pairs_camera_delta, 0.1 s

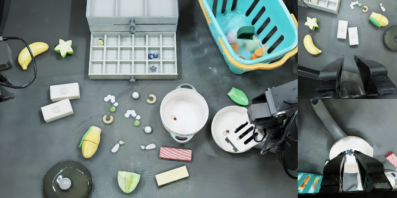R 227 82 828, 1 37 93, -80 56 -21, 16. L -303 -19 771, 43 19 88, 30 89 -34, 20. Camera 850, 1 -36 -93

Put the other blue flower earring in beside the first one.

R: position x=-3 y=-2 z=-2 rotation rx=-0.2 ry=-0.4 rz=+0.4 grip=-16 | L: position x=+0 y=+0 z=+0 rotation rx=+0.0 ry=+0.0 rz=+0.1 grip=+1
